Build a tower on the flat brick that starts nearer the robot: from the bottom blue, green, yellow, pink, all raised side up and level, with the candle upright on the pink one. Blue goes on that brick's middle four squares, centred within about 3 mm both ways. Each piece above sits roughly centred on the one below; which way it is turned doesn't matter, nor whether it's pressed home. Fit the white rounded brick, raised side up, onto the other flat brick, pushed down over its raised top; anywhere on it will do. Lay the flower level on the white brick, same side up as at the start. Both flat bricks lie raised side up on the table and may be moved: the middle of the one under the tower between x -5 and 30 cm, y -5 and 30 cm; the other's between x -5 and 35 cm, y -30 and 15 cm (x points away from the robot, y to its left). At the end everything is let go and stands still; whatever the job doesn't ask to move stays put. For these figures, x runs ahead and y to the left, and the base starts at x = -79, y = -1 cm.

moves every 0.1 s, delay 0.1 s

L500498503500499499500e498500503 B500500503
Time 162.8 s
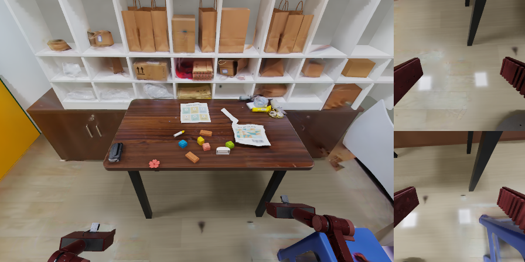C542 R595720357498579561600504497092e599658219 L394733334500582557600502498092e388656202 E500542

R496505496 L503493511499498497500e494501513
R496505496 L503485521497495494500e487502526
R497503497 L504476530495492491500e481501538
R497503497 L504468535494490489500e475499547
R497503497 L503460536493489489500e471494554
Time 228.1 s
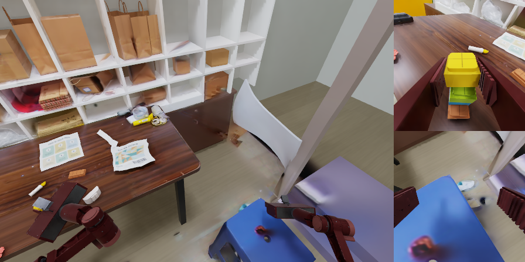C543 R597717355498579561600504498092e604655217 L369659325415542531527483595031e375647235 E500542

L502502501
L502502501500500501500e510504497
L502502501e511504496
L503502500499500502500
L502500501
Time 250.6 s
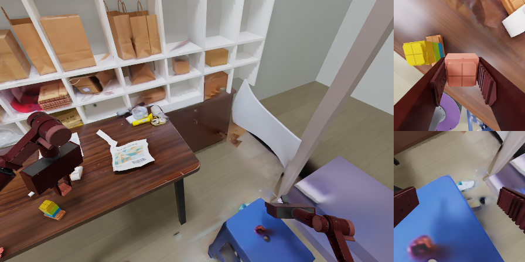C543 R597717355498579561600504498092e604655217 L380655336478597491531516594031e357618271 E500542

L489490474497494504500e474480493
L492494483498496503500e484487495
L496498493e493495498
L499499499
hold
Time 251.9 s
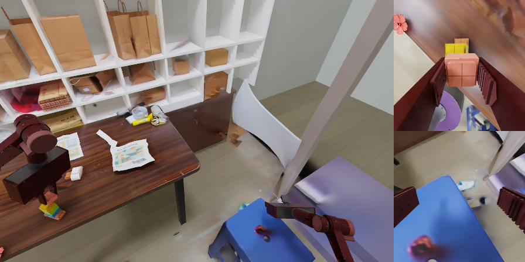C543 R597717355498579561600504498092e604655217 L376654328476596487525519595031e346611268 E500542

L497501499
L498501499501500499500
hold
L499501499
L499502499e493492499
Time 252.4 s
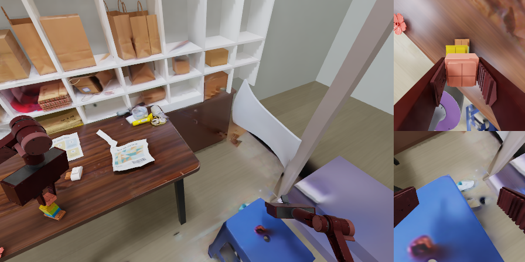C543 R597717355498579561600504498092e604655217 L375654328477597488525518595031e343608267 E500542

L499502499500500499500e492490498
L498501500
L498501499
L498501499500500499500
L498501499
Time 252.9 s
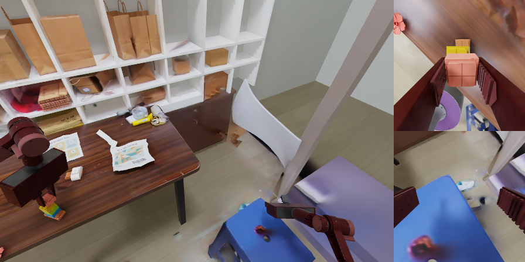C543 R597717355498579561600504498092e604655217 L375654327478597488525517595031e341606266 E500542

L498502499501500499500
Le495496497
Le497495500
hold
hold
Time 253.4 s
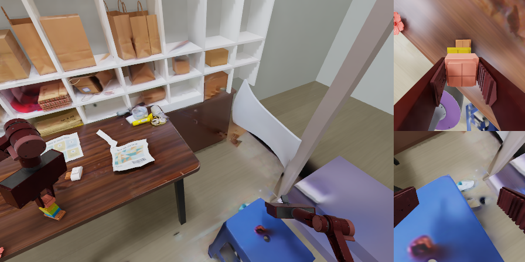C543 R597717355498579561600504498092e604655217 L374655327479597489526517595031e339605264 E500542

hold
L499501499
L497502499500500499500
L498502499
L498502499501500499500
L498502499
L498501499500500499500
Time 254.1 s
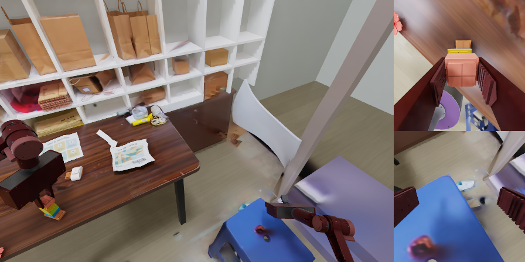C543 R597717355498579561600504498092e604655217 L373656327481598490526515595031e338605263 E500542

L498501499500500498500
L497501499501500498500
L497501498
L499500499501500499500
L499500499501500498500
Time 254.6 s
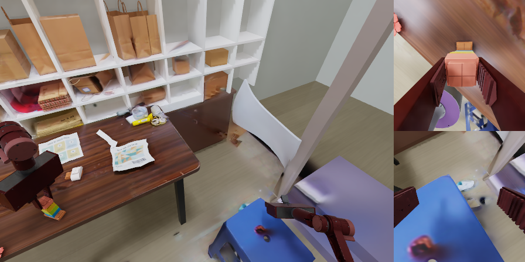C543 R597717355498579561600504498092e604655217 L372656326483598491526513596031e336605260 E500542

L498501499502500497500
L498501499501500497500
L498501499502500496500
L499502499503500494500
L498502498503500494500
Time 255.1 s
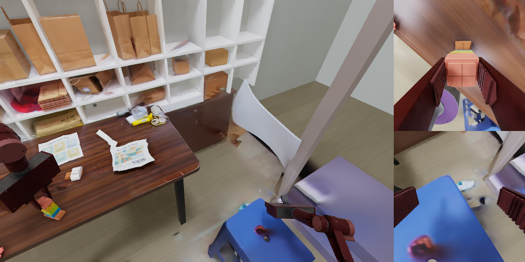C543 R597717355498579561600504498092e604655217 L371657326491599495527508596031e334605256 E500542

L499501499502500496500
L499501499502500496500
L499502499503500495500
L499502499503499496500
hold
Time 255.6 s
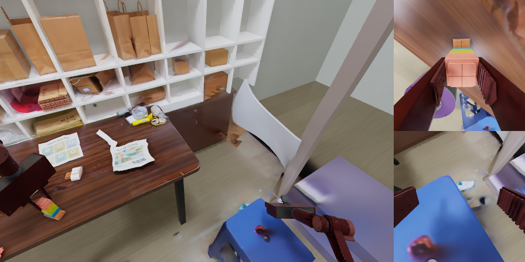C543 R597717355498579561600504498092e604655217 L371657326499600500527500596031e331605250 E500542

hold
hold
hold
L501502500500500499500
L501504500501500498500
L501503500501500499514
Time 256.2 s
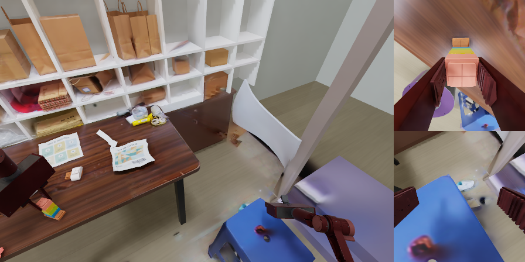C543 R597717355498579561600504498092e604655217 L371658326500600501527499596031e330605248 E500542

L500501500500500500513
hold
hold
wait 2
L500497500
L500494500
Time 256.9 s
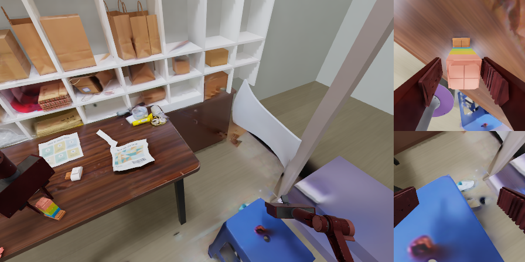C543 R597717355498579561600504498092e604655217 L371658325500600501527499596044e330605248 E500542

L500491500
L500490500
L500489500500500500515
L500489501500500500515
L500489501500500500505
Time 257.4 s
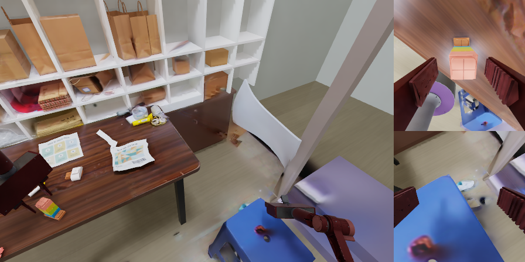C543 R597717355498579561600504498092e604655217 L371653325500600500527499596059e330604249 E500542

L500489500
L500488500
L500488500
L500489501
L500489501
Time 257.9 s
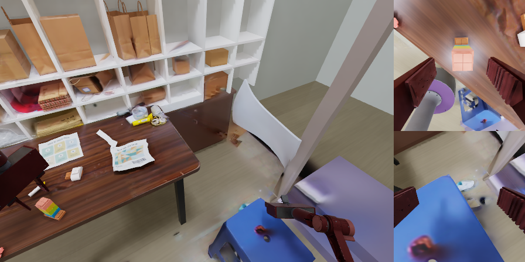C543 R597717355498579561600504498092e604655217 L371647325500600500527500596059e329602251 E500542

L500489500
L500489500
L500489500
L500489500
L500488501
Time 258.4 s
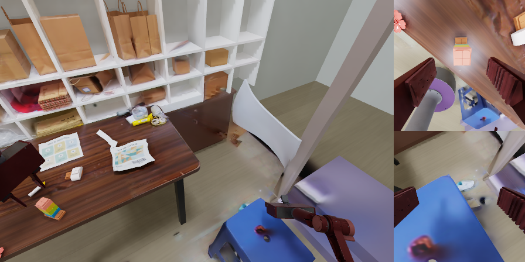C543 R597717355498579561600504498092e604655217 L371642325500600500527500596059e330601253 E500542

L500488501
L500489500
L500489500
L500493500
L500498501
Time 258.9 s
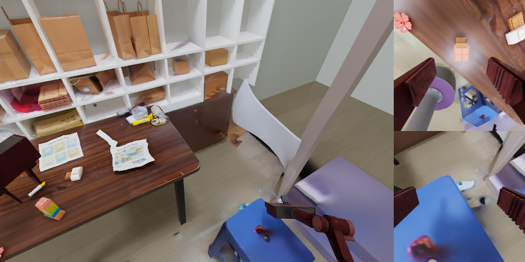C543 R597717355498579561600504498092e604655217 L371636325500600501527499596059e329599254 E500542

hold
hold
L498503498e497499495
L492512494501498500500e490495484
L484523488501496500500e482490471
L477533481500494500500e477483460
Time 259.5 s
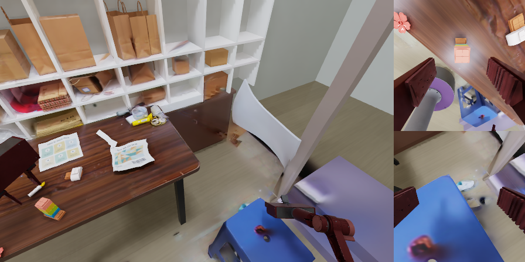C542 R600713356497579561600504499092e607651218 L371638322501600502524498597059e329592246 E500542

L471539473500493501500e475475452
L467541465500493501500e475468447
L465540459499492501500e478462446
L466537455498492500500e483459450
L470531455499493500500e488458455
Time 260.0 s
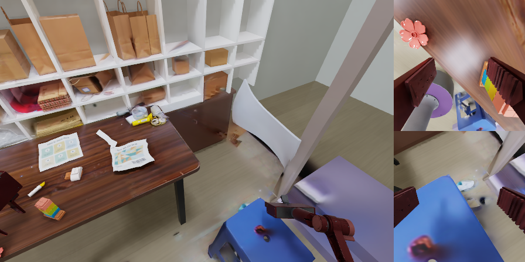C542 R600713356497579561600504499092e607651218 L356658305500600502511498599059e319578223 E500542

L474524458499494501500e493461463
L479516466499495501500e496469474
L487509479499497500500e499481485
L495503492e500492495
hold
